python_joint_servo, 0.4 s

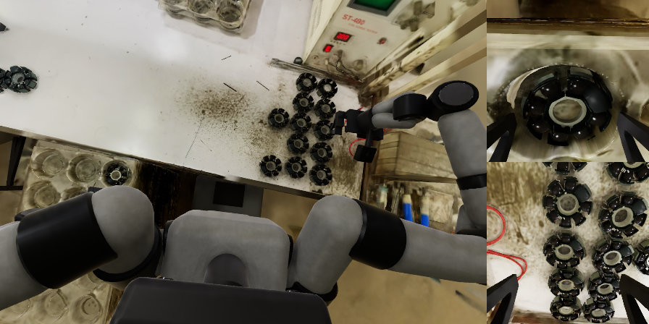R joints -33 91 -23 -116 -32 -75 -58, 380 -331 175, 0 0 -100, 0 100 0, 89. L joints -55 117 -115 -111 -27 -6 -16, 37 429 9, -1 0 -100, -100 0 1, 89. Torso joints 589. Base. Camera 152 15 742, 15 -6 -99, 13 -99 8
right.servo_j([-0.572, 1.588, -0.403, -2.027, -0.565, -1.308, -1.012])
right.gripper.move(0.089)
left.servo_j([-0.961, 2.049, -2.009, -1.943, -0.473, -0.099, -0.273])
left.gripper.move(0.089)
torso.move(0.589)
base.move(0.000, 0.000, 0.000)

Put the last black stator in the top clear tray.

right.gripper.move(0.090)
left.servo_j([-0.955, 2.310, -1.867, -2.096, -0.533, -0.254, -0.418])
left.gripper.move(0.090)
base.move(0.000, 0.000, -0.001)
